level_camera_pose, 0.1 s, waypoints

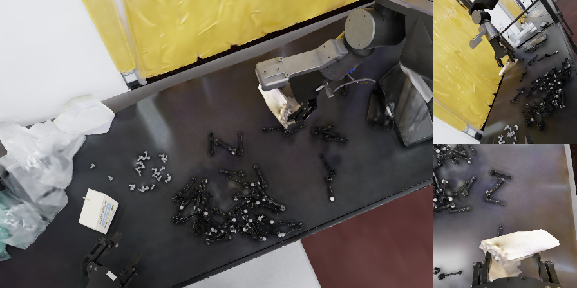R 138 876 322, -38 92 -12, -27 1 96, 60. L -158 840 36, 57 22 79, 51 66 -55, 47. Camera 965, 0 97 26, 100 0 0
R535719330462592488473501596060 L461710259557522579551566445047

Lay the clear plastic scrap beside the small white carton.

R531717325459590486470501595019 L465707262562521576540575447046
